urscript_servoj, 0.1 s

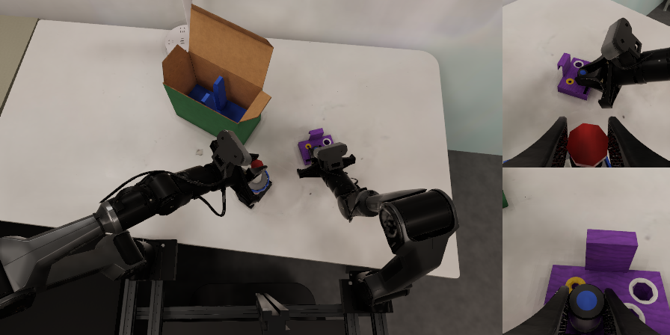R joints 15 104 -24 -2 -48 2, 352 -146 43, 79 34 -50, 39 -92 -2, 23. L joints -50 66 -40 -6 14 2, 225 16 220, 51 -68 -53, -77 -63 7, 27. Camera -23 2 878, 34 4 -94, 12 -99 0
servoj([0.2680, 1.8180, -0.4103, -0.0357, -0.8405, 0.0334]) # right
rq_move(196) # right
servoj([-0.8692, 1.1447, -0.6901, -0.1059, 0.2412, 0.0403]) # left
rq_move(185) # left

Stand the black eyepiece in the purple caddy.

servoj([0.2706, 1.8414, -0.4068, -0.0326, -0.8651, 0.0315]) # right
rq_move(255) # right
servoj([-0.8657, 1.1647, -0.6559, -0.1356, 0.2244, 0.0728]) # left
rq_move(255) # left
